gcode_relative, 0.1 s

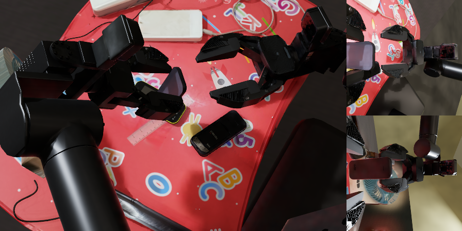R 305 -77 139, 63 75 17, 77 -64 0, 63. L 338 -22 167, -50 -58 -65, -75 66 -2, 50. Camera 126 324 985, 20 -33 -92, -85 -52 0

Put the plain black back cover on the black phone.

T1 G91 G1 X0.0 Y0.0 Z0.0 A0.0 B0.0 C0.0 S64.3
T2 G91 G1 X-0.5 Y-0.6 Z0.5 A-0.4 B0.6 C0.1 S39.3
